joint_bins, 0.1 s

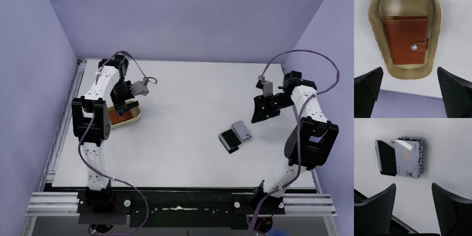R joints -15 105 87 -67 -31 -38, 339 -322 119, 21 48 -85, 46 -82 -34, 54. L joints -5 122 108 -74 5 63, 401 287 89, 1 -8 -100, -93 -37 2, 83. Camera -165 54 957, 51 -3 -86, 1 -100 4

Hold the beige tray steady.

128 128 128 128 128 128 160 128 125 128 126 128 128 244
